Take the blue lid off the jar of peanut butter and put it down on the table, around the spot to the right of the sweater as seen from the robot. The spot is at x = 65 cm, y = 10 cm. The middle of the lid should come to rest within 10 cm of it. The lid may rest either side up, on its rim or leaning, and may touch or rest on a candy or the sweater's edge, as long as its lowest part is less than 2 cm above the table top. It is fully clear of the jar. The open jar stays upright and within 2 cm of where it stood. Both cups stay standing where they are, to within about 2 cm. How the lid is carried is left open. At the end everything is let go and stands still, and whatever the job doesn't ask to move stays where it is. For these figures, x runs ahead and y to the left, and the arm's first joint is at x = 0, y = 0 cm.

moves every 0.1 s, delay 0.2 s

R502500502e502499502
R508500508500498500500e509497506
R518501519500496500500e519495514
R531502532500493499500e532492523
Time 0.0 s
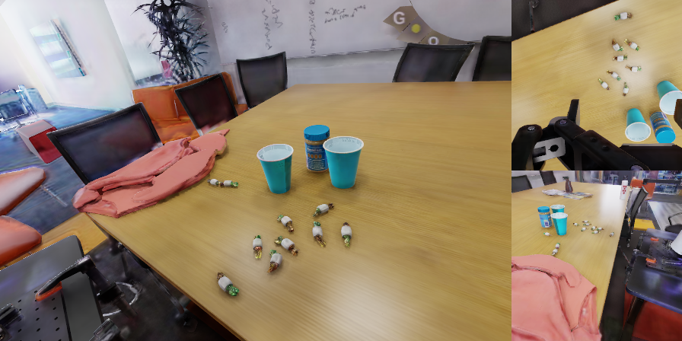C530 R478483320515599501446508584088e361420265

R543505547500490499500e546491534
R553511561500487500500e559492544
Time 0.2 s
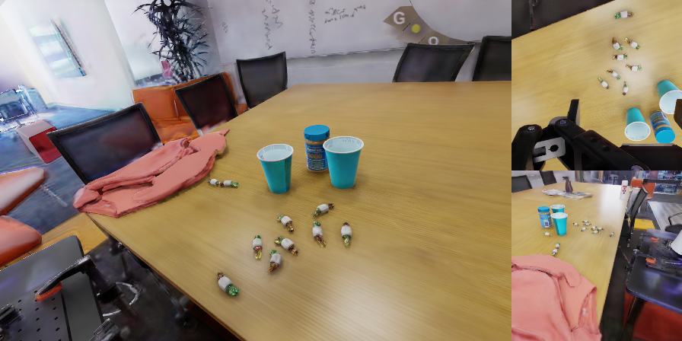C530 R481483322516599501445508583088e363419267

R561518572501485501500e571496552
R567527582501483501500e579503559
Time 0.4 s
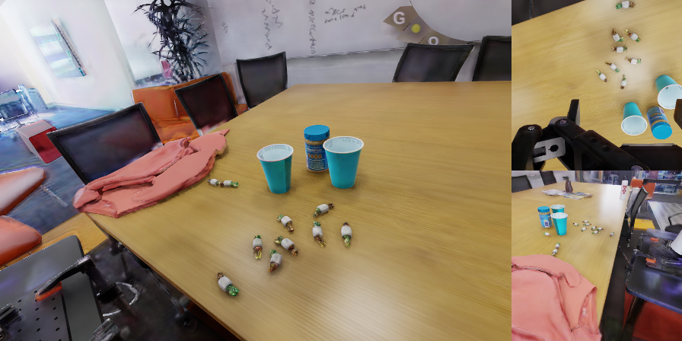C530 R488484331517598502439509579088e371418272

R570537590501482501500e585511565
R571548597502480501500e588522569
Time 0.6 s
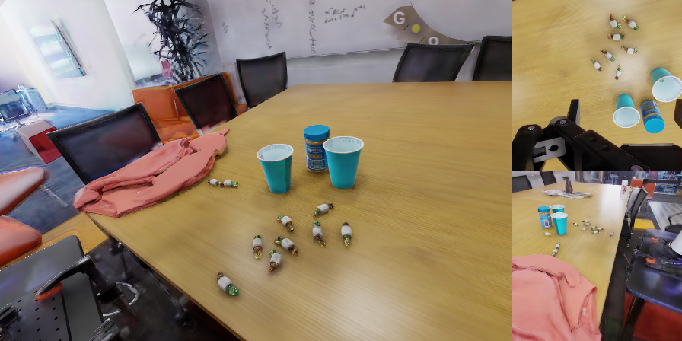C530 R495487339517598503434509575088e378418278

R569559601503480501500e589533570
R565570601504480502500e587545570
